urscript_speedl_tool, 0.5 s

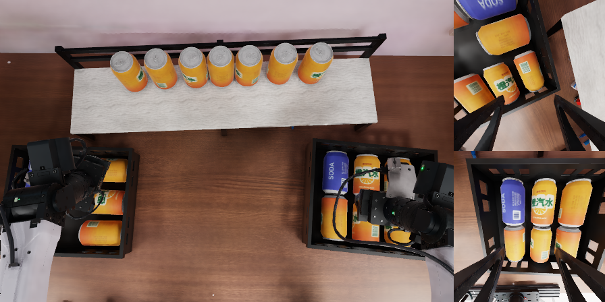R 330 691 14, -1 98 19, 100 2 -9, 78. L -322 696 72, -10 96 26, 37 -21 91, 75. Camera 849, -1 98 19, 100 1 0

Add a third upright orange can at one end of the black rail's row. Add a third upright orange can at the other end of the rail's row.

speedl(in_tool([-0.086, 0.030, 0.048, -0.01, -0.33, 0.04]), a=5) # right
rq_move(38) # right
speedl(in_tool([-0.015, -0.084, -0.003, 0.36, -0.23, -0.35]), a=5) # left
rq_move(53) # left
